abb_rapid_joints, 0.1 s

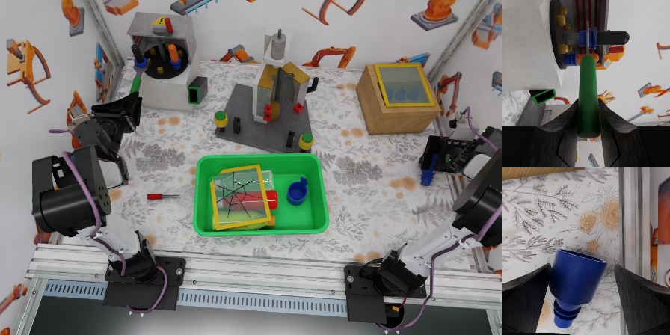R joints -36 101 51 2 -23 -24, 358 -508 42, 72 -5 -69, -6 -100 1, 75. L joints 24 92 27 68 23 -91, 414 374 200, 100 0 4, -4 0 100, 20. Camera -131 35 850, 47 1 -88, 5 -100 1
T_ROB_R: MoveAbsJ [-35.8,101.4,51.1,1.7,-23.3,-24.1], vmax, fine, tool0;
T_ROB_R: g_MoveTo 74.7;
T_ROB_L: MoveAbsJ [23.6,91.8,27.4,68.5,22.8,-91.2], vmax, fine, tool0;
T_ROB_L: g_MoveTo 19.9;

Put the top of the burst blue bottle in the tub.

T_ROB_R: MoveAbsJ [-35.0,101.7,49.0,2.1,-24.0,-25.2], vmax, fine, tool0;
T_ROB_R: g_MoveTo 75.7;
T_ROB_L: g_MoveTo 3.6;
